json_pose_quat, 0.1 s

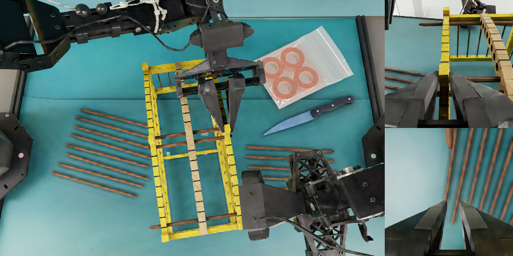R -107 -172 149, -1 1 -100, 99 10 -1, 11. L 24 -50 191, -94 -15 -30, -15 99 -1, 9. Camera -135 6 694, 29 1 -96, 0 -100 -1
{"right": {"position": [-0.107, -0.172, 0.149], "rotation": [0.007, -0.670, -0.742, -0.003], "gripper": 0.011}, "left": {"position": [0.024, -0.050, 0.191], "rotation": [0.588, 0.058, -0.805, 0.050], "gripper": 0.009}}

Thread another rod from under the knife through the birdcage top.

{"right": {"position": [-0.111, -0.242, 0.109], "rotation": [0.010, -0.701, -0.713, 0.000]}, "left": {"position": [0.025, -0.050, 0.179], "rotation": [0.578, 0.059, -0.813, 0.047], "gripper": 0.000}}
